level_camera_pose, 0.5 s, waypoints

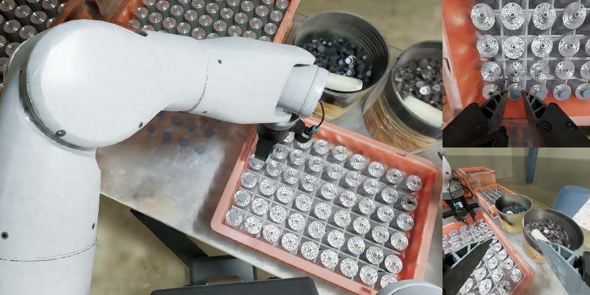R 408 515 180, -34 56 75, 91 -1 42, 78. L 97 686 251, 0 100 0, -40 0 -92, 25. Camera 793, 0 95 33, 100 0 0
R602629295466556575591499542078 L524672313500600500460500408025

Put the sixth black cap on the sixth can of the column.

L524665313500600500461500408024
